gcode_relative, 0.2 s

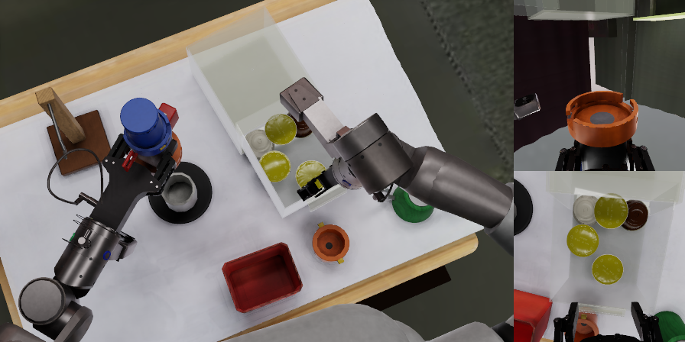R 311 -198 125, 16 9 -98, 21 -98 -5, 66. L 428 28 262, 64 -77 -1, 77 64 0, 48. Camera 97 9 1214, 24 -10 -97, -39 -92 0

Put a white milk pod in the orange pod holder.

T1 G91 G1 X12.5 Y3.0 Z-1.6 A-1.4 B1.5 C-1.0 S65.5
T2 G91 G1 X0.0 Y0.0 Z0.0 A0.0 B0.0 C0.0 S33.6
